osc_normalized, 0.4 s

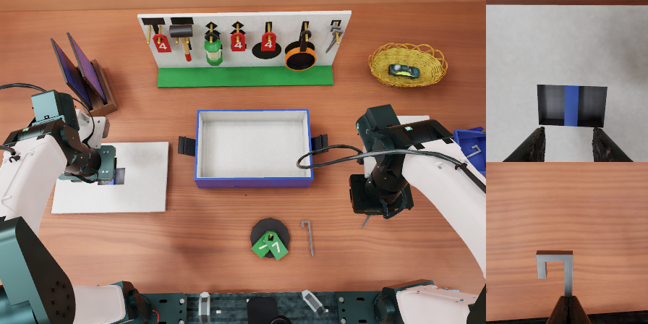R 189 -217 86, -19 -5 -98, -3 -100 6, 4. L 286 332 69, 14 4 -99, 2 -100 -4, 33. Camera 56 26 795, 32 1 -95, -1 -100 -1

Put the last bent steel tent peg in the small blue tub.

[0.258, -0.611, 0.039, -0.041, -0.255, -0.402, 1.00, 0.000, 0.000, 0.000, 0.000, 0.000, 0.000, 0.33]
